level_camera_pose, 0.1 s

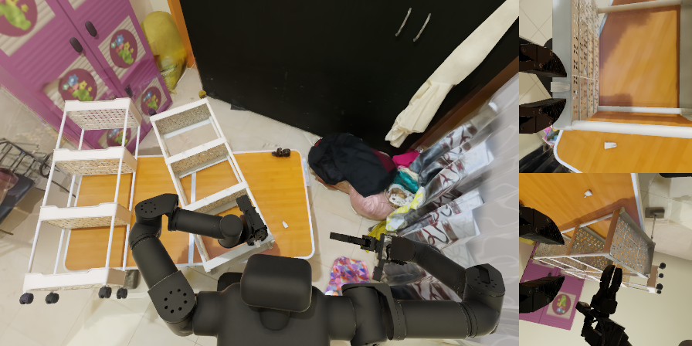R 307 1136 214, -93 26 27, -31 -94 -15, 46. L 4 1202 210, 4 99 -9, 91 0 42, 31. Camera 1427, 1 92 39, 100 -1 0
R577784304407526527469406485046 L501800302504599491591500542031

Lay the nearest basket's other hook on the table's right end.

R577784304407526527469406486046 L501803302504599491591500542019
